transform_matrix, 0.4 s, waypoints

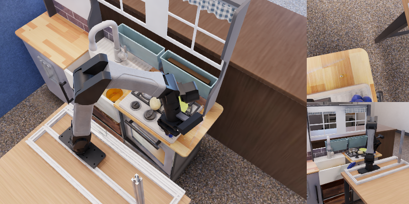R 258 -230 49, -11 -36 -93, -98 19 4, 39. Camera -163 -485 982, 43 34 -84, 63 -78 0
matrix: -0.163 -0.981 -0.107 0.258 -0.912 0.192 -0.362 -0.230 0.376 0.039 -0.926 0.049; gripper: 0.039

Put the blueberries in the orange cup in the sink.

matrix: 0.330 -0.935 0.130 0.247 -0.860 -0.355 -0.368 -0.120 0.390 0.010 -0.921 0.083; gripper: 0.036
